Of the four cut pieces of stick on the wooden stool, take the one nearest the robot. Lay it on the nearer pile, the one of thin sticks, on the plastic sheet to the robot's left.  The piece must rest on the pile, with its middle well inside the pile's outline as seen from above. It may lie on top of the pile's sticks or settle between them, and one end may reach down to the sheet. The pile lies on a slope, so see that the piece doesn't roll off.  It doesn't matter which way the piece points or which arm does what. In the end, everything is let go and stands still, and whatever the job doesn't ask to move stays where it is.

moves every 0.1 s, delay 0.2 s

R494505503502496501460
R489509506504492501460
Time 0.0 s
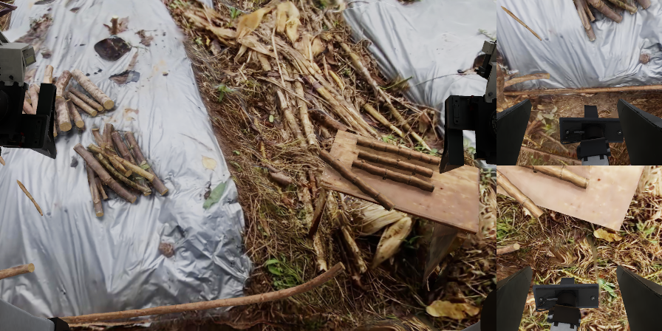C551 R590623346502588547600501493087 L411621352500589546600502497087

R478516512508484503477
R466518515512475504500
R457523516514469505500
R454527516515465505500
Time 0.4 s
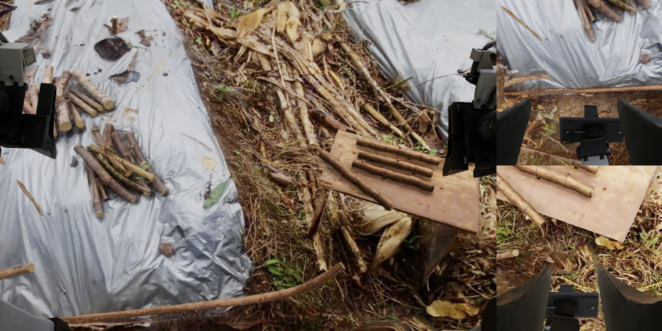C551 R586630351496586551600503503047 L411621352500589546600502497087

R453530515515463506500
R453532514515462506500
R457531511514464506500
R461529508514465505500
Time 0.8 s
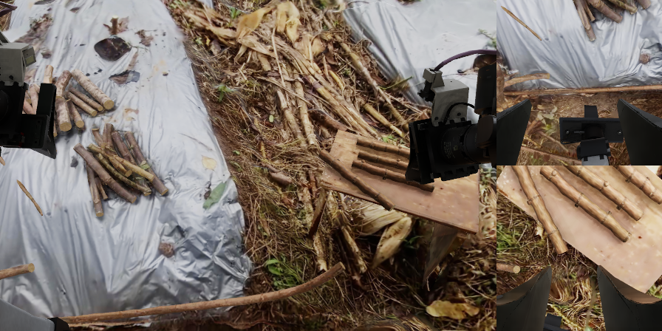C551 R575643359474577559593504535047 L411621352500589546600502497087

R471521504512471505500
R478514501510477504500
R485504500507484503500
R490499500505490502500
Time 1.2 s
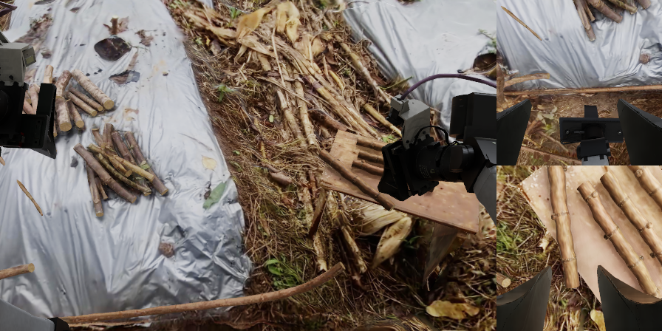C551 R567654361456569557581503559047 L411621352500589546600502497087

R493496501504493502500
R494497501503495502500
R495498501503496501500
R496498501503496501500
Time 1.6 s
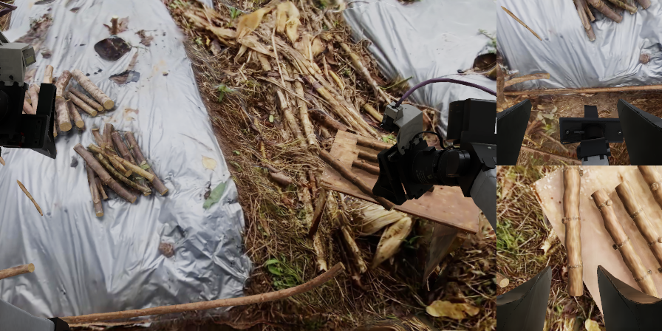C551 R565654361452568556577502564047 L411621352500589546600502497087

R496498501502497501500
R496497501502497501500
R496496501502497501500
R496496501502497501500
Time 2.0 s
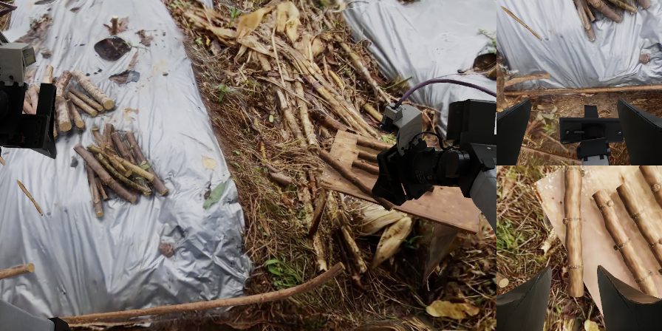C551 R565654361451567556577502564047 L411621352500589546600502497087

R496496501503497501500
R496496501503497501500
R496497501502497501500
R496496501502497501500
R496496501503497501500
R496496501503497501500
R496496501502497501500
R496496501502497501500
R496496501503497501500
R496496501503497501500
R496496501502497501500
R496496501503497501500
R496496502503497501500
R496496501503497501500
R496496501502497501500
R498502500502497501500
R500509499503497501500
R500519498502497501500
R499524498502497502500
R499519499502498502500
R499515499502498501500
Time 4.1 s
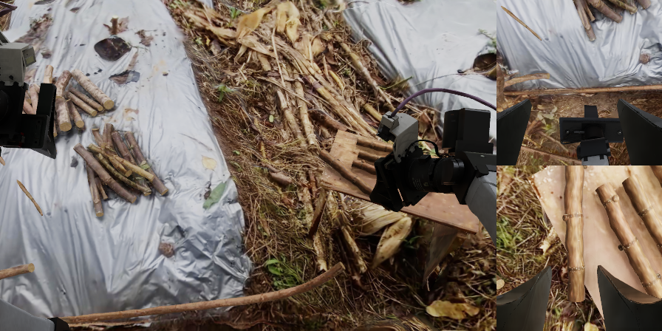C551 R565661360451567555576502565047 L411621352500589546600502497087

R499506500502498501500
R499503499
R499503498
R499503498
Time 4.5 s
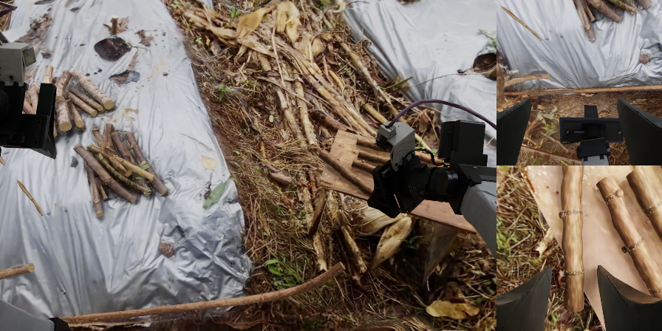C551 R565664361451566556576501565047 L411621352500589546600502497087

R499503498
R499503498
R499503498
R499503498
R499503498
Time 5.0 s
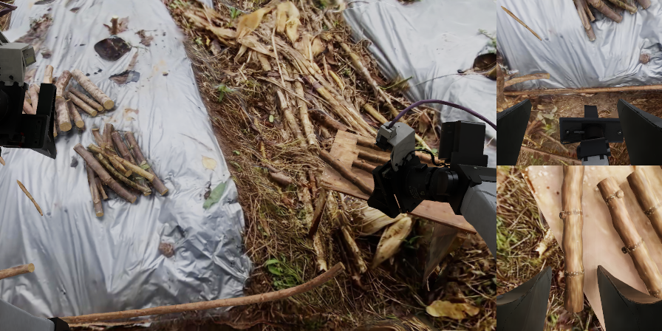C551 R565664361450566556575501566047 L411621352500589546600502497087

R500503498
R500503498499499501460
R499503498499500501460
R498503497498500501473
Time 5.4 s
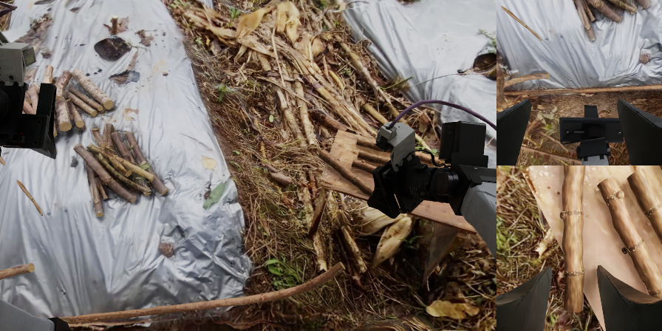C551 R565664361450565557575500566027 L411621352500589546600502497087

R498503497498500501484
R498503497498500501484
R498503497498500501484
R498500497
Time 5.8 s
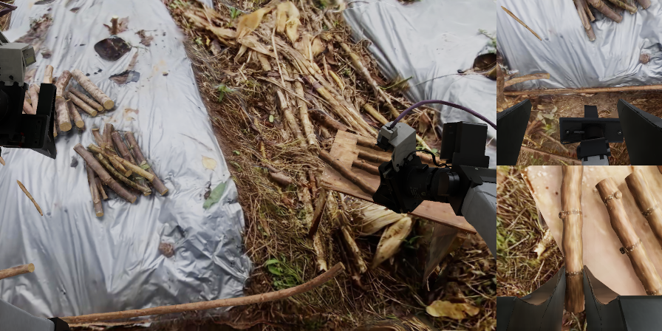C551 R565664361450565557575500567017 L411621352500589546600502497087

R498497497
R498485497
R498473498
R496462502
R494452509505500500490
R480454516508500499490
R464462517508500499490
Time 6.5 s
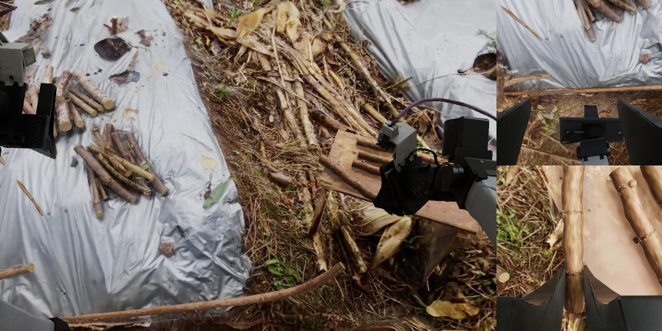C551 R565659357448569551575506566017 L411621352500589546600502497087

R444473517506500501490
R434477519506501502490
R426480520505502503490
R424483520504503503490
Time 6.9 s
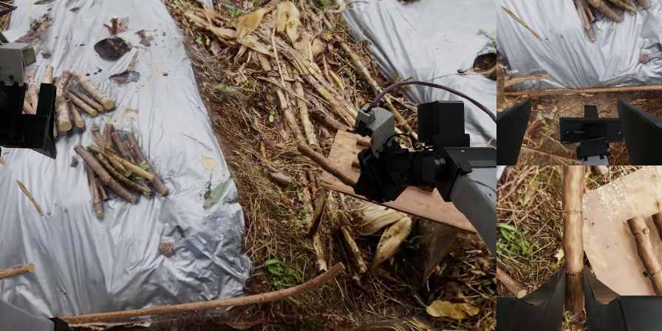C551 R547654361445566551569502572017 L411621352500589546600502497087

R424482521505504504490
R423480522506504504490
R421479522506503505490
R419479521506502506490
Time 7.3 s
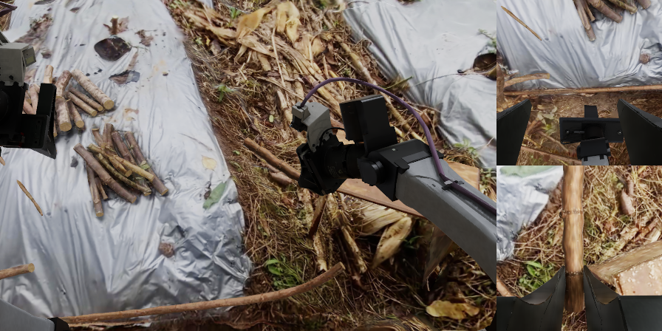C551 R521656365441565548565503576017 L411621352500589546600502497087

R417481520506502506490
R415482519507501506490
R413486518507501507490
R413489517507500507490
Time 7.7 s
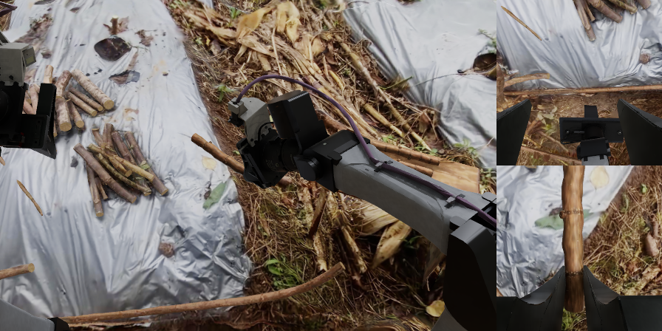C551 R493657369437562546561503579017 L411621352500589546600502497087

R414494517507500507490
R414496518507500507490
R415497517507500507490
R416496517507500508490
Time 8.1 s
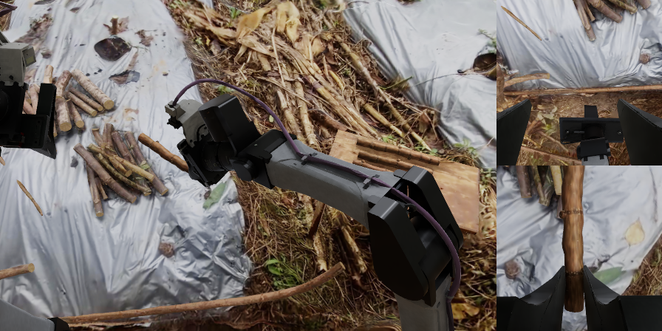C551 R465663374433559545556502583017 L411621352500589546600502497087

R429493513506500507490
R441491511505501507490
R464485514505503506490
R481480517505505506490
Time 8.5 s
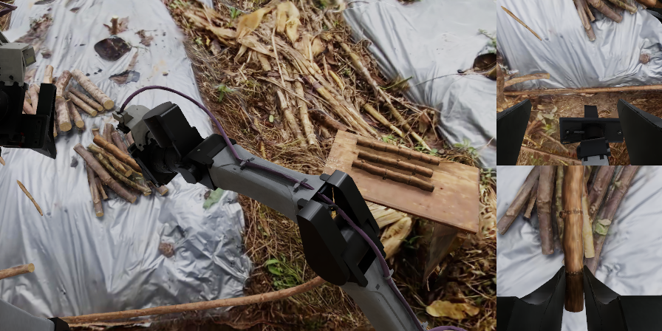C551 R442669378429556543553501585017 L411621352500589546600502497087

R492477514505505505490
R494476511504504505490
R495479508504503505490
R494482507504503505490
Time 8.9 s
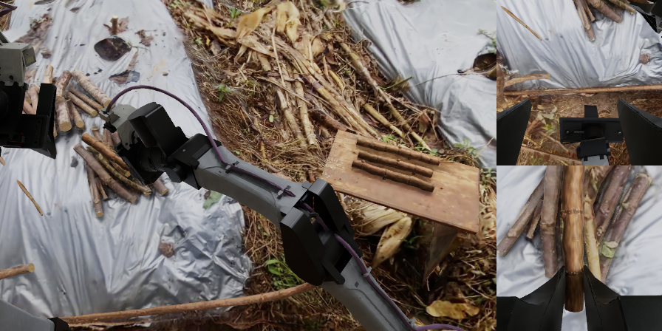C551 R438669380429554545554501584017 L411621352500589546600502497087

R495484506503503504490
R496486505503503503490
R496485505503503504490
R496485505503503504490
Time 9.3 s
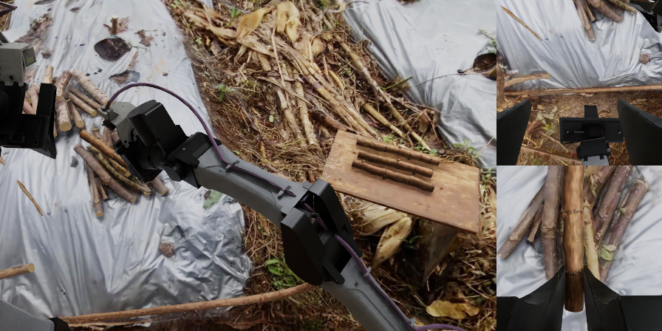C551 R438668381428553545554501584017 L411621352500589546600502497087

R496486505503503503490
R496487505502503503490
R496486505502503503490
R496486505503503503490
R495484506503503504490
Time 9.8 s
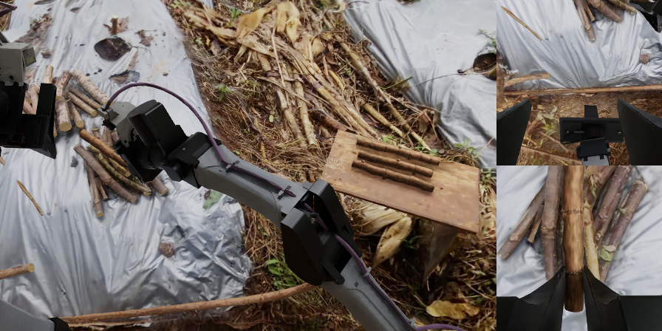C551 R438668380429554545554501584017 L411621352500589546600502497087

R495484506503503504490
R495484506503503504490
R495484506503503504490
R495484506503503504490
R496486505503503504490
R497490504502502503490
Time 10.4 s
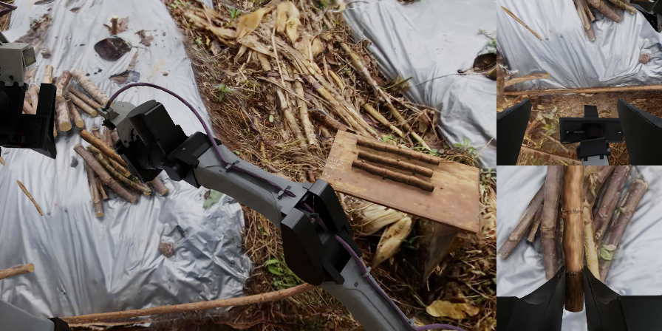C551 R437667381429553546554501584017 L411621352500589546600502497087

R499495502
R500496501
R499496501
R499496501
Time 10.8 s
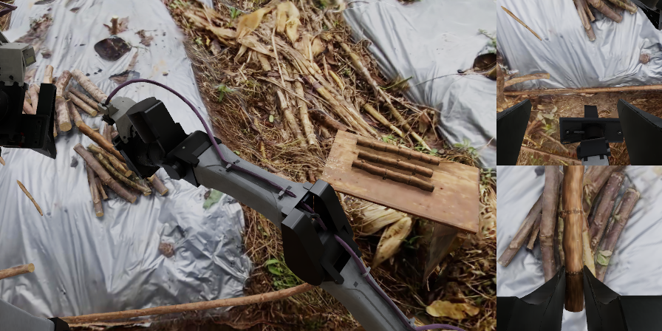C551 R437665382428551548556501583017 L411621352500589546600502497087

R499496501
R499496501
R500496501
R500497501
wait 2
R501501500
R502504500
R503506499
R505511497
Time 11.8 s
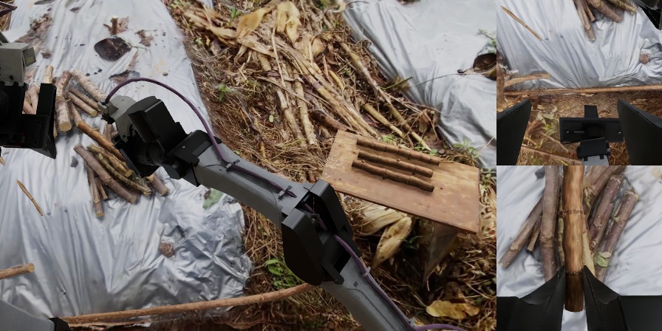C551 R436664383427549549556501583017 L411621352500589546600502497087

R505508497
R504502498
R504500498
R504498498
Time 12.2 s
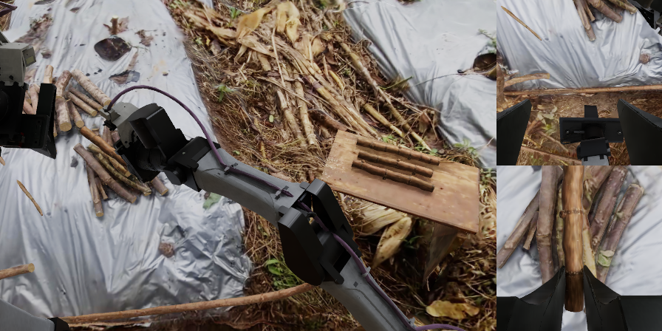C551 R437670382428551548556501583017 L411621352500589546600502497087

R504499498
R505499497
R504495498
R504495498
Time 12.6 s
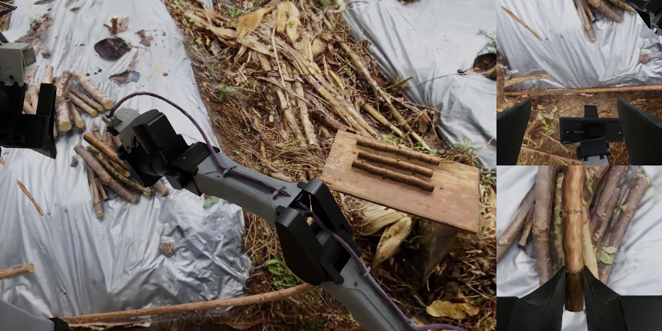C551 R437673382428551548556501583017 L411621352500589546600502497087

R503494498
R503494498
R504496498
R504498498
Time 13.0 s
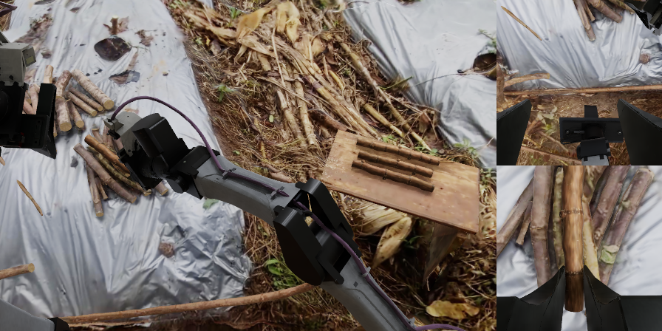C551 R437675382428551548556501583017 L411621352500589546600502497087

R504499497
R500500500
R500500500
hold
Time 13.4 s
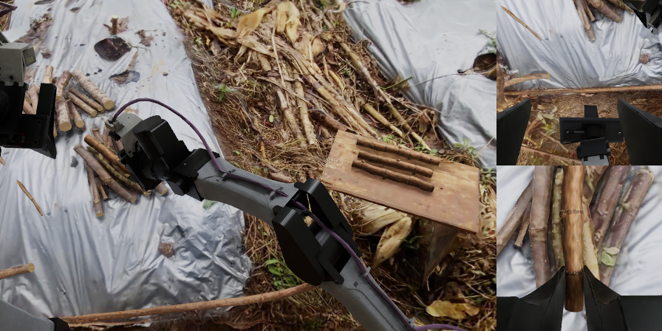C551 R436676383428549548556501583017 L411621352500589546600502497087

hold
hold
R500502500
R500502500
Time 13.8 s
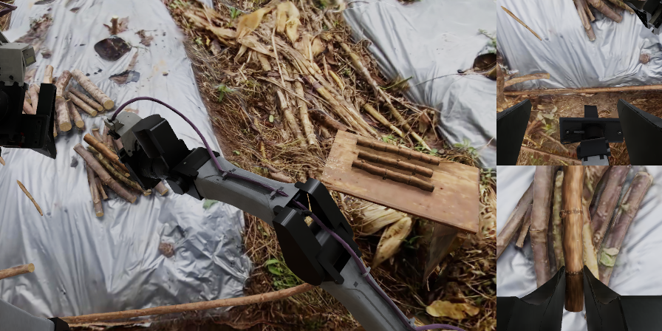C551 R436675383428549548556501583017 L411621352500589546600502497087

hold
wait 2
R500501500500500500515
R500501500500500500515
R500501500500500500513
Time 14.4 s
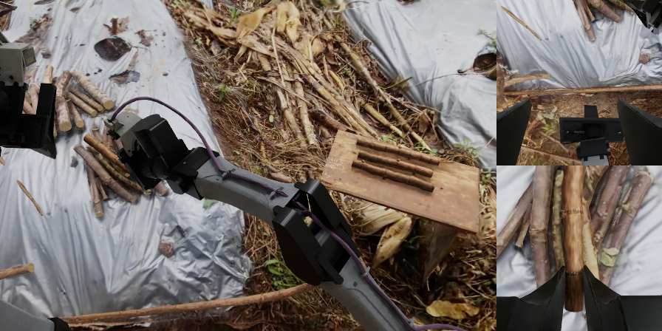C551 R436675383428550548556501583018 L411621352500589546600502497087

hold
hold
hold
R501491499
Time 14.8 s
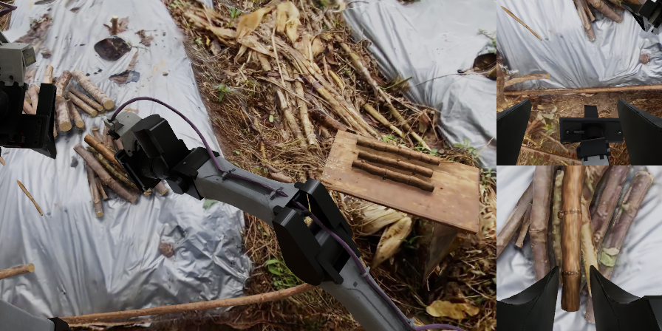C551 R436675383428550548556501583031 L411621352500589546600502497087

R502482499
R507463495
R512446493
R524435485502500503529
R533417480505500506529
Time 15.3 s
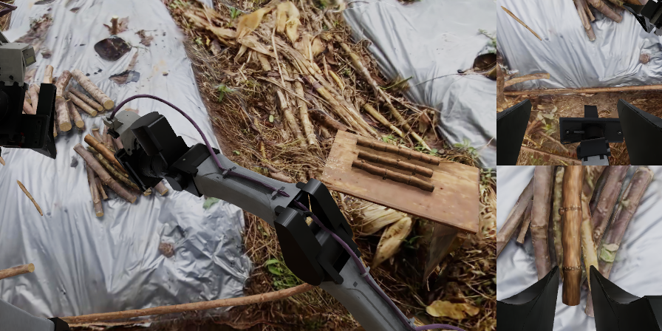C551 R439676381431556546556501583031 L411621352500589546600502497087

R542419475505500507516
R546433473505500506500
R540460477502500503500
R533481483
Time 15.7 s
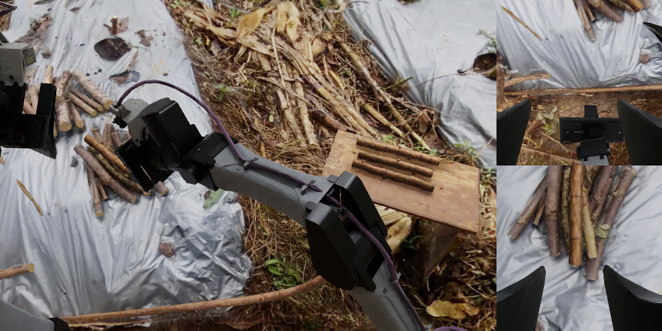C551 R449655373428550548556501583060 L411621352500589546600502497087

R521491491
R514493495
R510488497
R508485497502500503500
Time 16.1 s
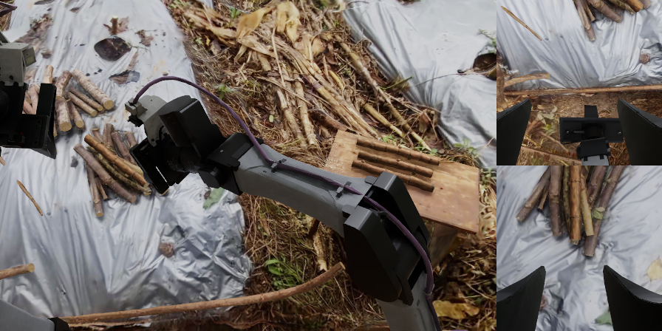C551 R455654370429552548557501582060 L411621352500589546600502497087

R508484497502500503500
R509483497502500502500
R508481497502499503500
R508481497502499503500
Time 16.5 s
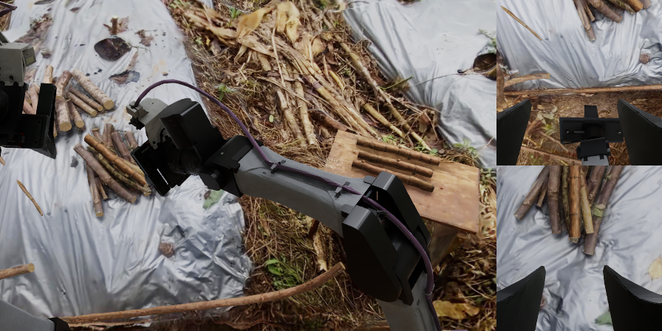C551 R455655370429552548557501582060 L411621352500589546600502497087

R508481497502499503500
R508481497502500502500
R508482497502500502500
R508481497502500503500
R508482497502499503500
R508482497502499503500
R508482497
R508482497
R508481497
R509481497
R508481497
R508482497
R508482497
R508482497
R508482497
R508482497
R507483498
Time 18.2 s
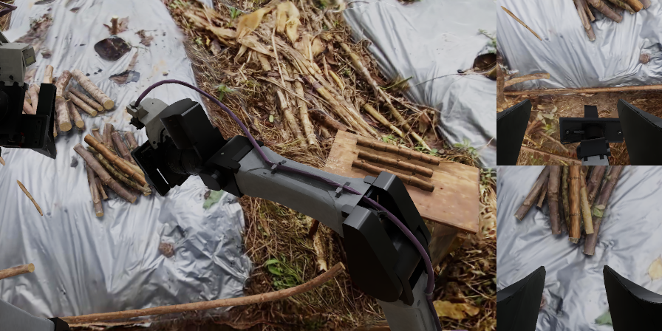C551 R455655369429551548557501582060 L411621352500589546600502497087

R504488499
R501497499
R500504499
R500505499
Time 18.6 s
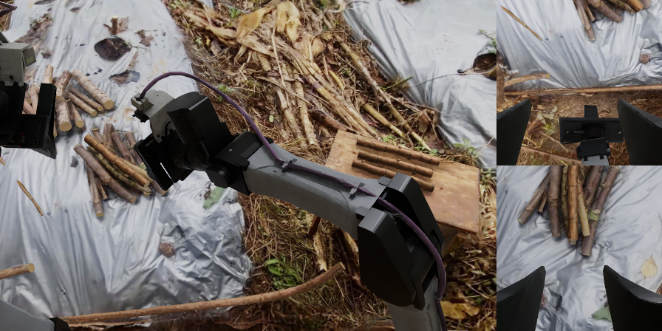C551 R457649369428548550557501582060 L411621352500589546600502497087

R500505498
R500505498
R500504499
R500504499
R500503499
R500503499
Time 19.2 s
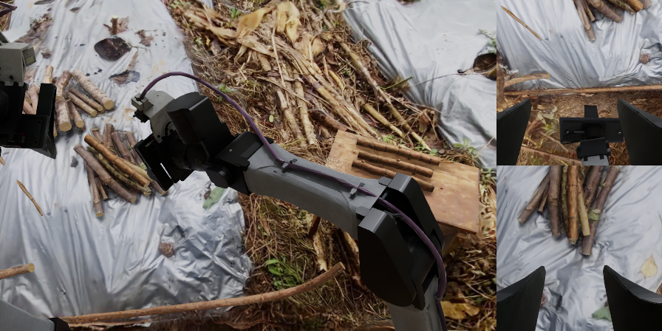C551 R457650369428548550557501582060 L411621352500589546600502497087

R499503499
R499503499
R500503499
R500503499
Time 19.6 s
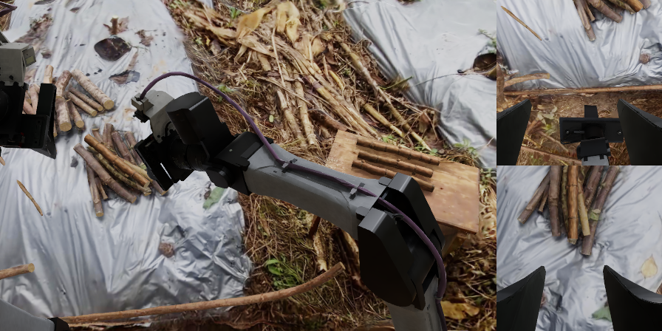C551 R457650369428548550557501582060 L411621352500589546600502497087

R500503499
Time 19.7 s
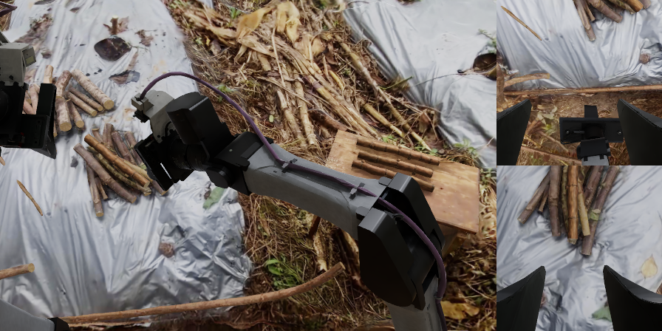C551 R457650369428548550557501582060 L411621352500589546600502497087

done
